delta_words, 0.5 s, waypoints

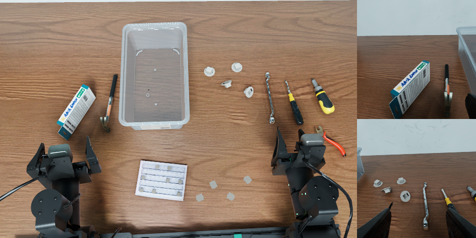R 239 761 233, -5 19 98, 100 5 4, 50. L -285 740 206, -18 18 97, 98 8 17, 101. Camera 926, -3 94 34, 100 3 0

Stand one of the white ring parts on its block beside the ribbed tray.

R left 46 down 32 away 143 tipnear 29 ccw 9 tipright 9 close 19
